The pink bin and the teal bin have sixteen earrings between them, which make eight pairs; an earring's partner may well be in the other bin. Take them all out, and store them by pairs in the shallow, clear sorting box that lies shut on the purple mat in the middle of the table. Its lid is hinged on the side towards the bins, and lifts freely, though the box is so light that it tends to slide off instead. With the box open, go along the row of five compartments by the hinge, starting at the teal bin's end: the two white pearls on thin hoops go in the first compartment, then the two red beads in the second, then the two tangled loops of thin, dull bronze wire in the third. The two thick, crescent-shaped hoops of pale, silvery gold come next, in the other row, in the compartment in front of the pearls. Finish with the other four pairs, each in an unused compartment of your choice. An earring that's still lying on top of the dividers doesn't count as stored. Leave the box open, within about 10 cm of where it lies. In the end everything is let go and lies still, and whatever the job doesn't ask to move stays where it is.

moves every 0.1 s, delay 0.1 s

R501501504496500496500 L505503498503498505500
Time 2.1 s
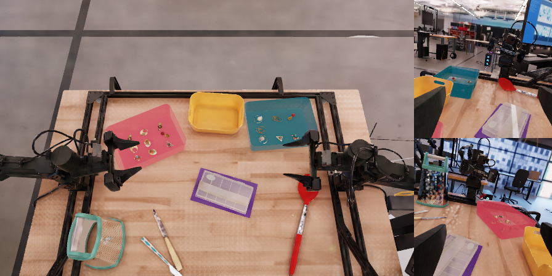C565 R555709328400500504504478597080 L448707330598492518517488402080

R502502509491500492500 L510506497506497510500
R503503519480502483500 L522512493514494521500
R505505528472504476500 L532517489521491531500
R507506534466509471500 L540521486527491540500
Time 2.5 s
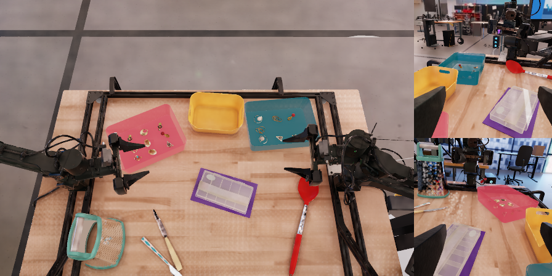C565 R557711337404528505507508599080 L458712327593520529526517405080

R508507537465513468500 L544525486529492546500
R508507539466519467500 L545526484528495549500
R508508540467522467500 L545525484527496549500
R508508540471526467500 L540523486523498545500
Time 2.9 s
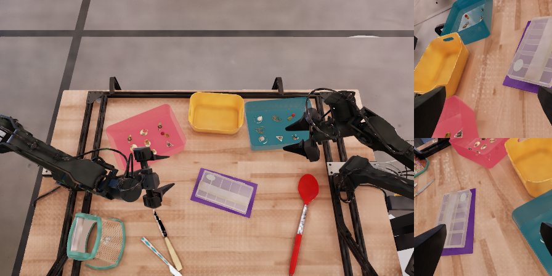C565 R560714350424565505538538584080 L475722321566558548508559419080

R509507540474529466500 L535522488520499542500
R509505539478533466500 L526526491513500530500
R510506540482535466500 L518532494508500521500
R509506536488533469500 L510526497504500509500
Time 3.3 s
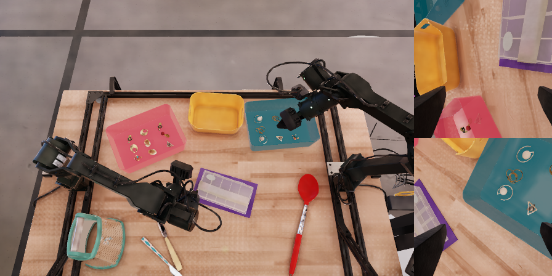C565 R564717365466594502585530543080 L486734317536570562478571433080

R508504533492531472500 L503518499502500503500
R505510524495523479500 L500509500
R504515518498517485500 L500503500
R502517510499508493500
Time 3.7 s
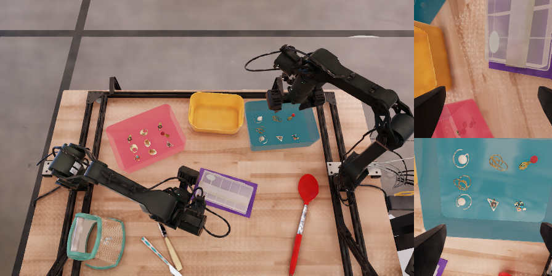C565 R566721375497600500599503510080 L487738317534570563476571434080

R500515504500503498500
R500510501
R500503500
hold
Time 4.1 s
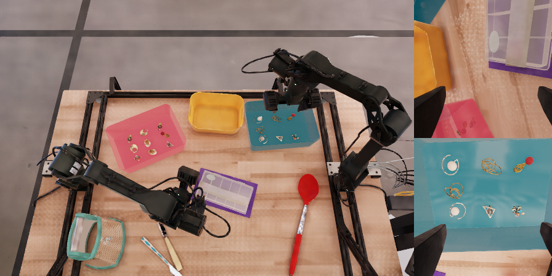C565 R566725376499600501600501507080 L486738317534570563476571434080

hold
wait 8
R496505498500500500466 L500508502501500500500
R493510495500499500466 L501515506503500500500
R485522489500498501478 L502525509506500500500
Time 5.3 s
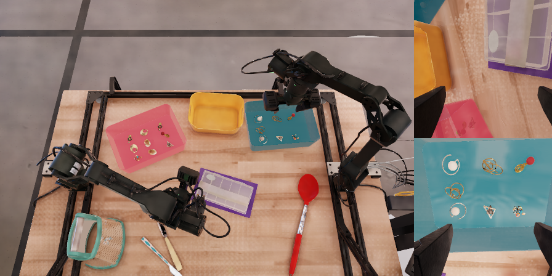C565 R565727375499600501600501508051 L486741318534569564476572435080

R478532484499497502495 L503531512507499499500
R473540480499496502500 L504527508505500499500
R471543479500496502500 L506519503
R479541485500497501500 L507508499
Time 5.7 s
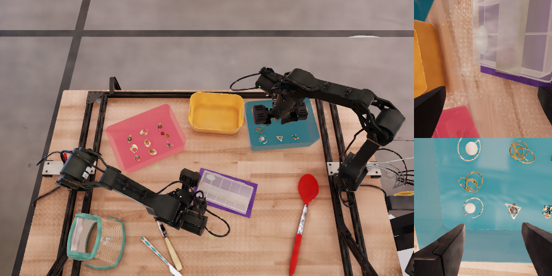C565 R555741368497600500599503513047 L488751321535564569477577440080

R488537492 L506502498
R495525497 L505498498501500500500
R498516499 L504497498503500499500
R500507500 L503493498505500498500
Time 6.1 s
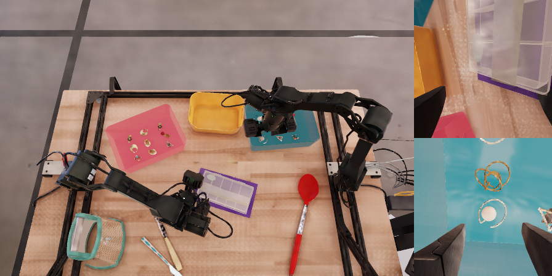C565 R552752366496600500599504514047 L490751320535563570477578442080

R502503499 L501490498506499497500
L501486499506499497500
L501485499505500498500
L504485498505500498500
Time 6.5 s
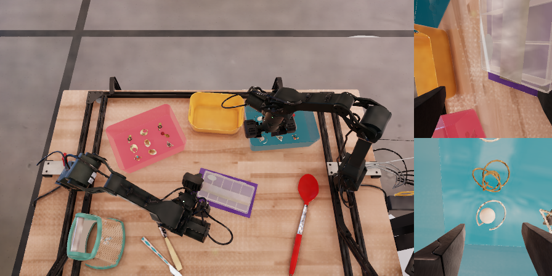C565 R552753366496600500599504514047 L490747320536556575479583448080

L506485499506500498500
L509488500504500498500
L510490500
L522496497499500500500
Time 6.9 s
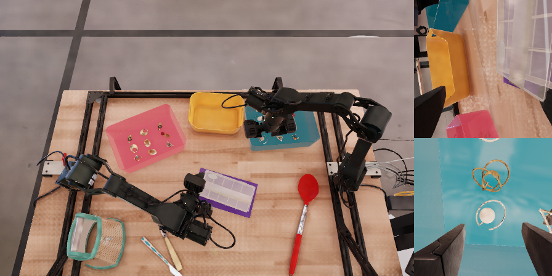C565 R552753366496600500599504514047 L494742319538551577482586452080

L533501494
L539504492
L539504492499500501500
L530503494
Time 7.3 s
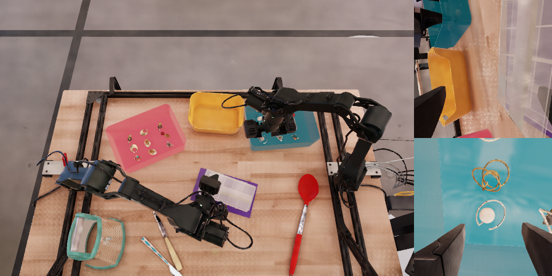C565 R552753366496600500599504514047 L509743317537552577481585451080

L520502496
L509501498
L503500499
hold
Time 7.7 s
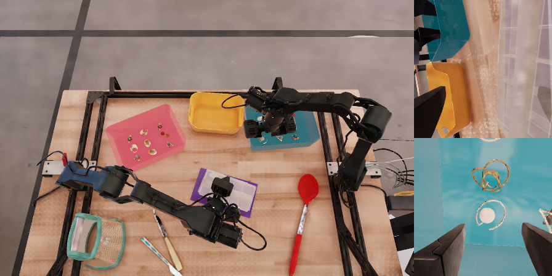C565 R552753366496600500599504514047 L513744316537553577481585451080

hold
hold
L501492503
L502485506499500500500
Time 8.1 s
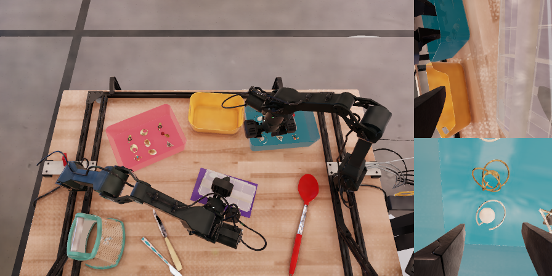C565 R552753366496600500599504514047 L513743316537553577481585451080

L504476511497500501500
L506470515496500501500
L508473522494500502500
L508479527493500502500
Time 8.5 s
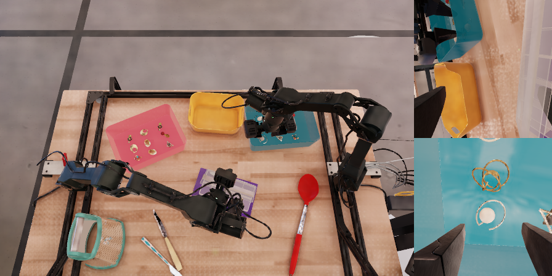C565 R552753366496600500599504514047 L515733322536557574479582447080

L506487532493500502500
L504492535495500502500
L501499536
L497505536
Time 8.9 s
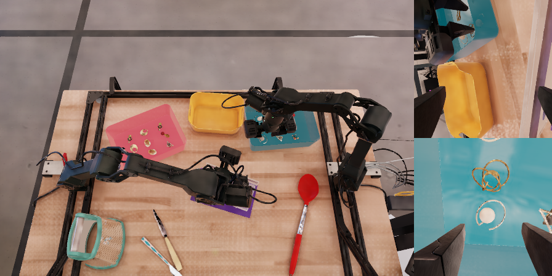C565 R552753366496600500599504514047 L517730338534564569477577440080

L495511534
L493515532
L493519528
L493522524
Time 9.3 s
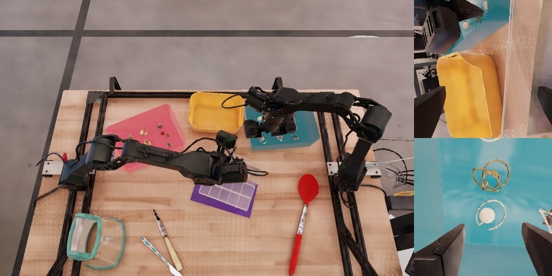C565 R552753366496600500599504514047 L514736350534564569477577440080

L496519517
L497514511
L496499506497500501500
L494489503494501503500
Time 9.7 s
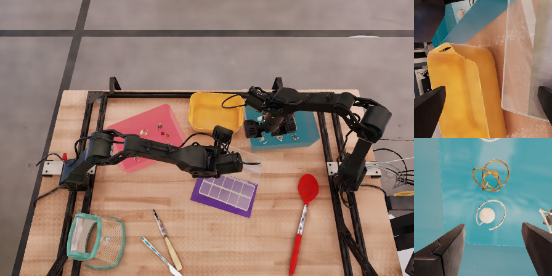C565 R552753366496600500599504514047 L513740354534565568477576440080

L486475504487502506500
L477468505481503510500
R499505500 L461475506478509517500
R498511499 L447487506478515522500
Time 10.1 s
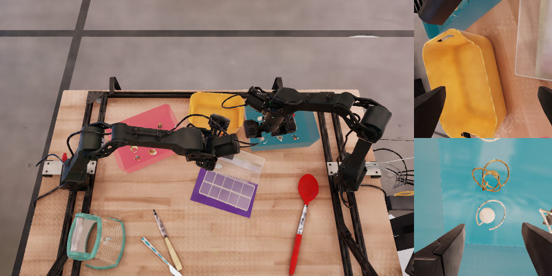C565 R552753366496600500599504514047 L503729356526583549465556425080

R499515499 L437497508480520522500
R500517499 L432501509481522520500
R500515500 L430502509485522516500
R501512500 L431502509489521512500
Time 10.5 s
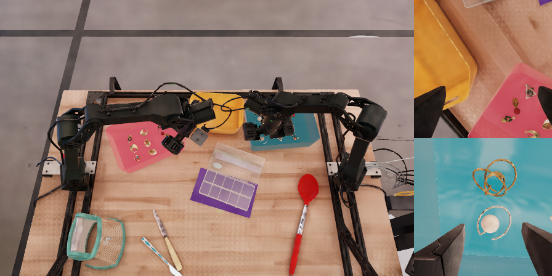C565 R552759366496600500599504514047 L476728360510598519432521430080

R501506500500500500478 L432502510491520509500
R501503499500500500478 L434502509491520508500
R500501499500500500486 L444502507492517507500
R500501500500500500493 L454501506494514505500
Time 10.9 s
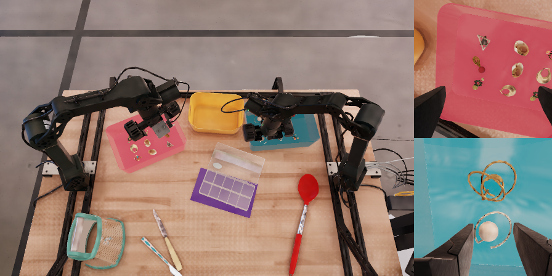C565 R552761366496600501599504514032 L450728364502600506414505449080

R500501499500500500493 L470500504496509503500
R500501499499500500493 L480500502497505501500
L492500501499503500500
L497501500
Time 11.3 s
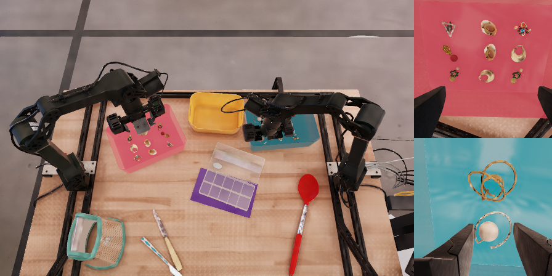C565 R552761366496600501599504514032 L441728365500600501410501457080

hold
hold
hold
R500492500 L504504501499497500460
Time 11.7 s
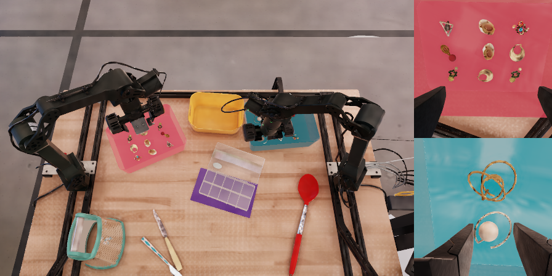C565 R552761366496600501599504514032 L441728365500600501410501457080

R500484500 L507508503500494500460
R500464499 L516519508500487500460
R501449499 L523529512499481500478
R497451490 L528537515499477500489
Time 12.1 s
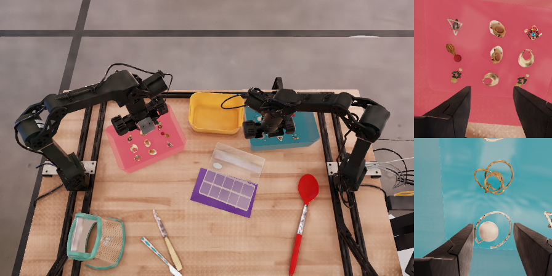C565 R552746365496600500599504514032 L448737368500600500420500440026

R494462481500501500490 L530539516500475499500
R486479464500502500490 L521537511500482499500
R481491452500503499504 L512533506500490500500
R477500439500503499500 L505523502
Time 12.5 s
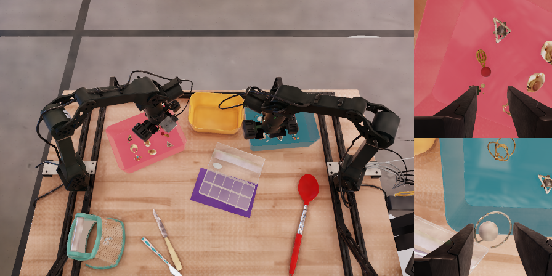C565 R547739352497600500599503512032 L456750372500600501434501425025

R476500434499503499490 L501515501
R475507434499503499490 L500507500
R476514437500503499504 L500503500
R480518448
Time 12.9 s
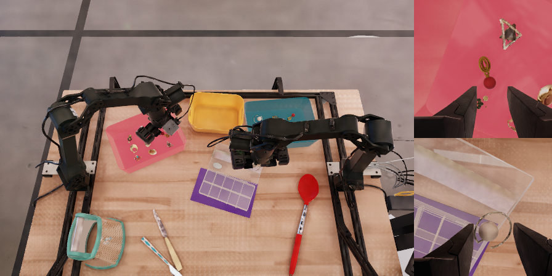C565 R537742326499600500600501508032 L456754372500600501435501424025

R483518458500502500490
R490516477
R495515490500501500504
R498508499
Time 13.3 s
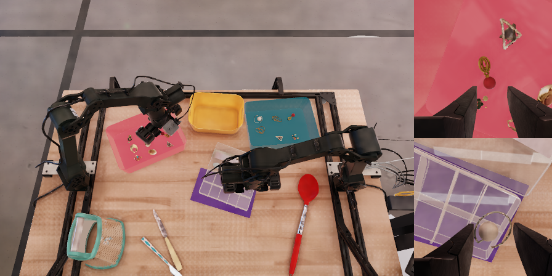C565 R532749315499600500600501506032 L456754372500600501435501424025

R499502500500500500490
hold
R500499500500500500504
hold
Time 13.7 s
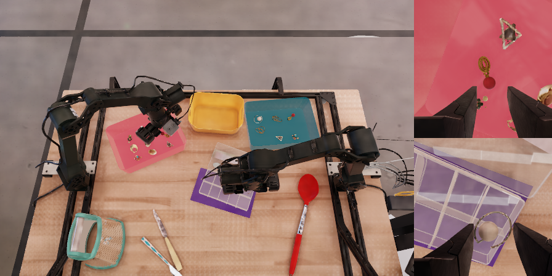C565 R532750315499600500600501506032 L456754372500600500435500424025

R502505500500499500490
R503511501
R503513501500499500504
R502512500
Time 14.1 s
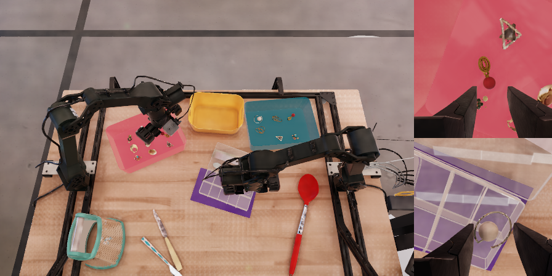C565 R533753315499600500600501507032 L456754372500600500435501424025

R502508500500499500514
R501503500500499500505
hold
hold
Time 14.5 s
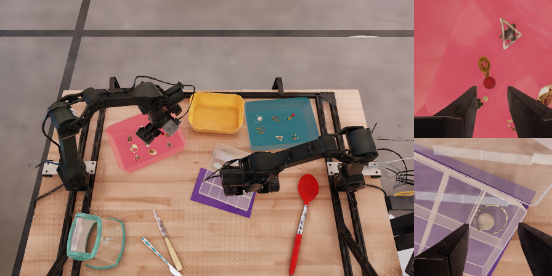C565 R534755315499600500600501508037 L456754372500600500435501424025

hold
hold
hold
R500493503
R501486506500499500500
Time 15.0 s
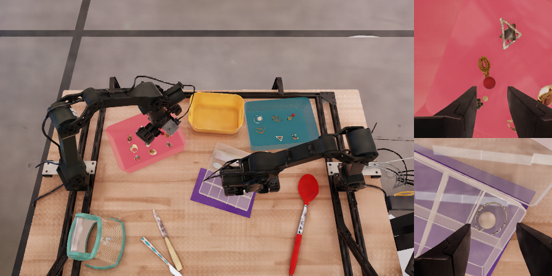C565 R533754315499600500600501508037 L456754372500600500435501424025

R505475522502492501508
R509468536504487502508
R512469553505483502505
R513473562506481502500
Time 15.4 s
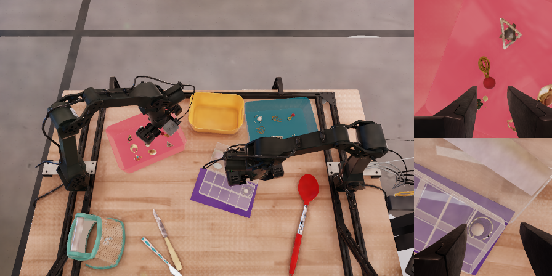C565 R537743328497600503597502523044 L456754372500600500435501424025

R514485568506479501500
R515494570506480501500
R516500572506481501500
R515501571507481501500
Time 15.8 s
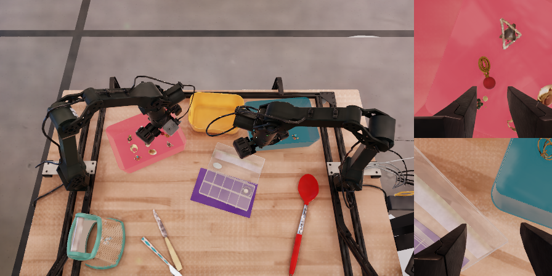C565 R542739357493599509587502549044 L456754372500600500435501424025

R514511568507481501500
R513521565507481500500
R511526552505485499500
R509526540504488499500
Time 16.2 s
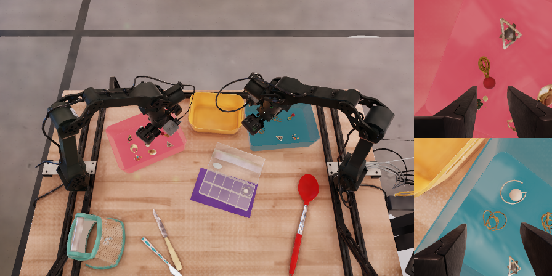C565 R548746382489598516572497570044 L456754372500600500435501424025

R505521522502493500500
R502517510501497500500
R500509502
R500503501
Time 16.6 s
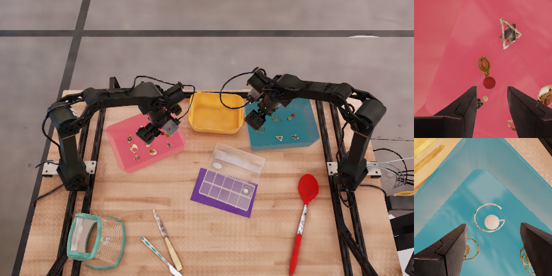C565 R549753388488598516567495574044 L456754372500600500435501424025

hold
hold
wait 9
R502506498498496498500
R504511498496493496500
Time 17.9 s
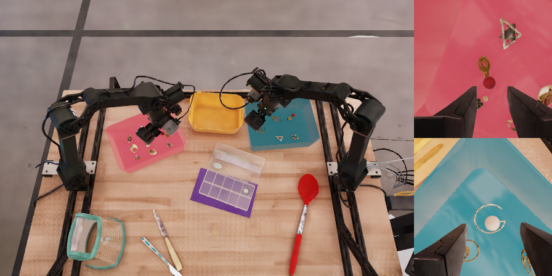C565 R549754388490598515565495576044 L456754372500600500435500424025

R503515498497494497500
R502517499499497498500
R501516500
R500513500
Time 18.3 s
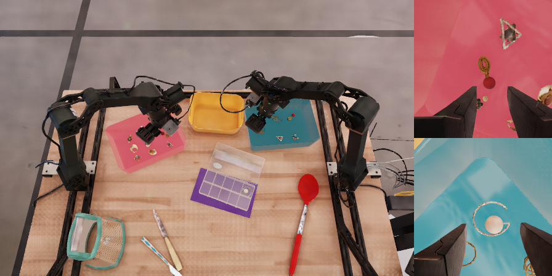C565 R550759387491599512561496579044 L456754372500600500435500424025

R500507500500500500482
R500502500500500500482
R501502499499500500489
R502501500499501500493
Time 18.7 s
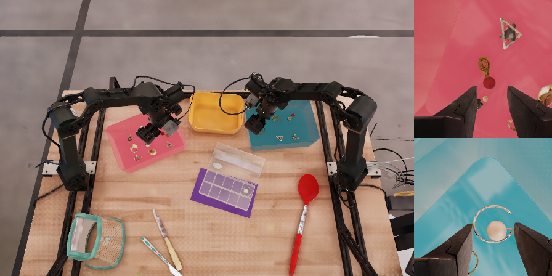C565 R549760388491599512561496579033 L456754372500600500435500424025

R502501500500501500493
R501502499500500499494
R501502499500500499504
R501501500500500500490
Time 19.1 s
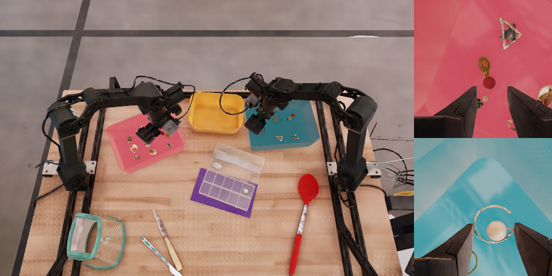C565 R549760388491599512561496579033 L456754372500600500435500424025

hold
R501501499500500500504
hold
hold
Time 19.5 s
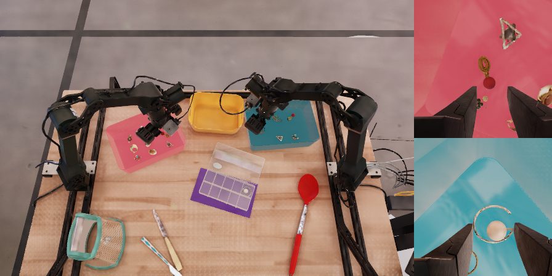C565 R549760388490599513561496579033 L456754372500600500435500424025

R501493499
R501484498500499499500
R497470485500490498500
R493460472500480497500
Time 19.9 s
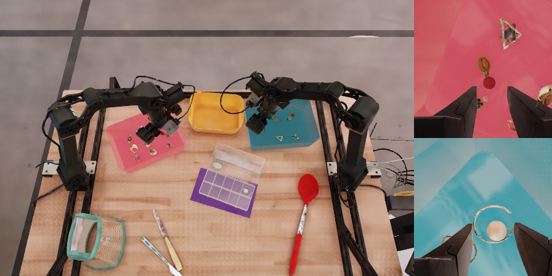C565 R550755386492599511558495581033 L456754372500600500435500424025

R489458455501468496500
R488459444501461495500
R486470435500456494500
R484479432500455495500
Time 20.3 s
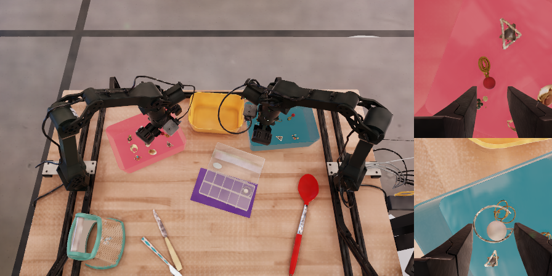C565 R545740365495600507510493599033 L456754372500600500435500424025

R484491429500455496500
R484496429499455497500
R484507431499456497500
R484516433499457497500
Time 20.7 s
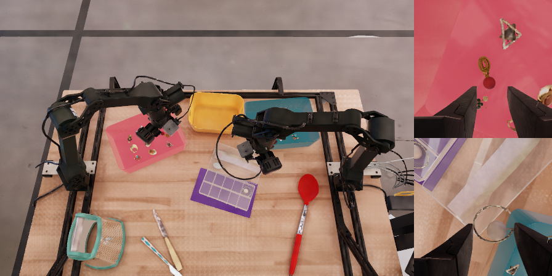C565 R538739337497600503449496586033 L456754372500600500435500424025

R487523446499464498500
R491525458498471498500
R494521477499484500500
R497516489499493500500
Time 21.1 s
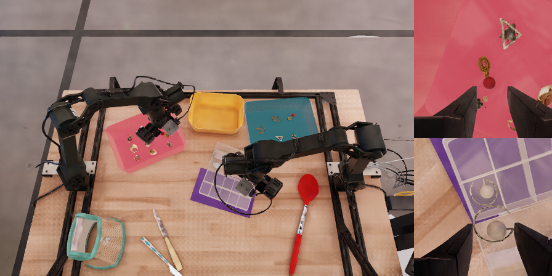C565 R534749319499600500419499558033 L456754372500600500435500424025

R498508498
R499502498
hold
hold
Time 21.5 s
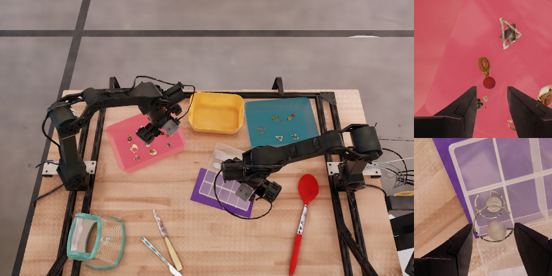C565 R533751319499600500419499558033 L456754372500600500435500424025

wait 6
L499505501
L498510502
R500503501 L499514502
R500508501 L499516501
R500510501 L500514501
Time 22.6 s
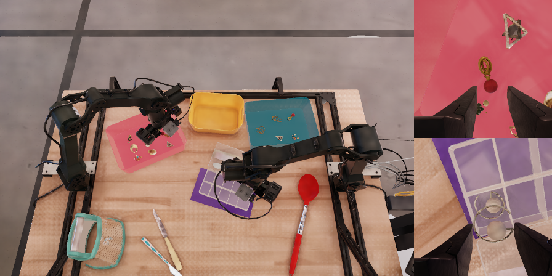C565 R533752319499600500419499558033 L455759372500600500435500424025

R501510501 L500512500
R500505500501499500514 L500506500500500500483
R501502500501499500505 L500501499500500500483
L500501499500500500490
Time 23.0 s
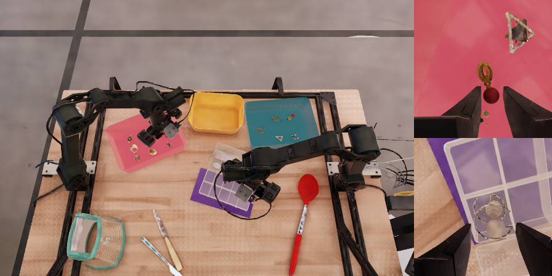C565 R533754319499600500418499558042 L455761372500600501435501424012

L500501500500500500495
L499501500500500500495
L499501500500500500495
hold
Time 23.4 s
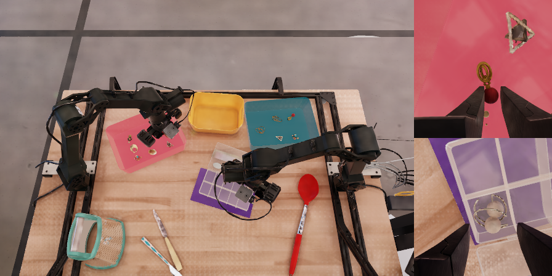C565 R533754319499600500418499558038 L455761372501600501435501424012

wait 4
R500492502 L500494500
R502485503 L500487499
R510477517501500500488 L506470494499494499490
R519474529502499499488 L512458489499489497490
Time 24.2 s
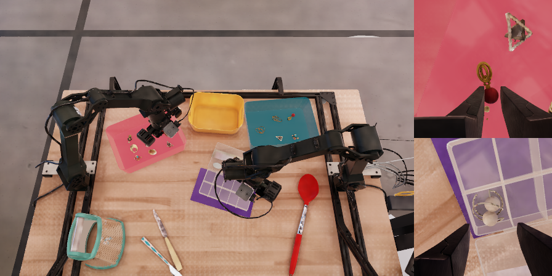C565 R535749321499600500418499558034 L456756372501600501437501423012

R529476545503499498493 L527456478498477494504
R535479554503499498500 L538460468497467493500
R539488560504499498500 L548475460496462492490
R539495561504498499500 L551487458495463492490
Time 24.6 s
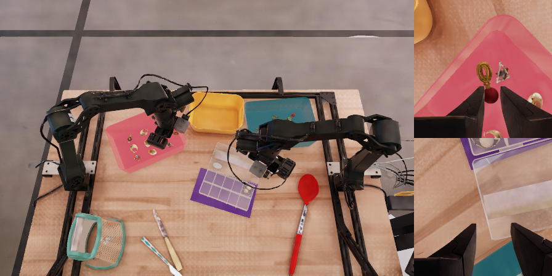C565 R550740345501600505417498556027 L473741359510599500479502402012

R540502561504498498500 L553498457494465492504
R540503561503499498500 L554501457494467493500
R539508561503499498500 L553504456493468494490
R539512560503499499500 L553506457493469494490
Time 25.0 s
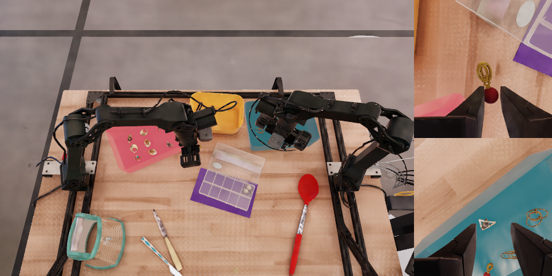C565 R564742366503600509416498555027 L492742343519598499519496402012

R538516558503499498500 L553507457492470494504
R536518556503498498500 L553507458492470493500
R529517546503499498500 L550506459491472494490
R524514537 L548506461491474494490
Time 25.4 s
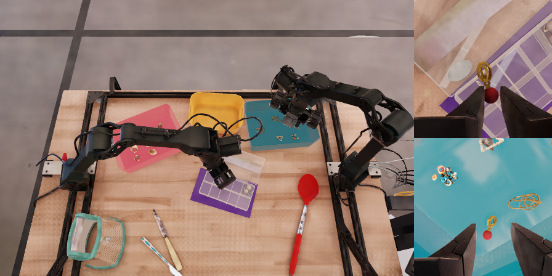C565 R578749388505599513415497553027 L513746326527596499557483419012

R513512521 L538505470493479496504
R506512511501499500500 L530504476494483497500
R500508502 L517506487497491498490
R501503501 L508510495498496499490
